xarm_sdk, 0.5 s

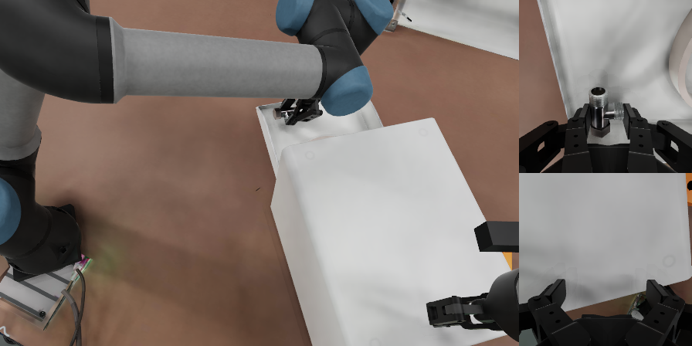R 141 -239 322, -3 -2 -100, 39 -92 1, 85. L 472 134 139, -27 35 -90, -79 -62 0, 34. Camera -1 -1 832, 39 18 -90, 41 -91 0
right.set_servo_cartesian([140.9, -239.0, 322.4, 179.7, 1.8, 22.7])
right.set_gripper_position(849)
left.set_servo_cartesian([471.5, 133.6, 138.8, 180.0, 26.4, -51.9])
left.set_gripper_position(342)

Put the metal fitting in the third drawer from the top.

right.set_servo_cartesian([140.9, -239.0, 322.3, 179.7, 1.8, 22.7])
left.set_servo_cartesian([466.2, 140.9, 121.5, 180.2, 26.3, -51.8])
left.set_gripper_position(521)
